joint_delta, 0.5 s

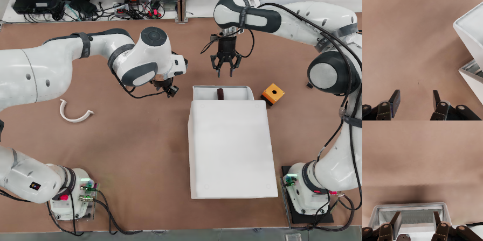R joints 15 39 18 -79 7 86 30, 464 -190 170, -59 -2 -81, 2 -100 1, 50. L joints -26 3 -28 -122 7 126 -23, 342 91 239, 8 1 -100, -58 -82 -6, 50. Camera -95 12 1038, 36 1 -93, -2 -100 -2

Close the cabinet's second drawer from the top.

R516511511499522502525501 L525384544348408557745499
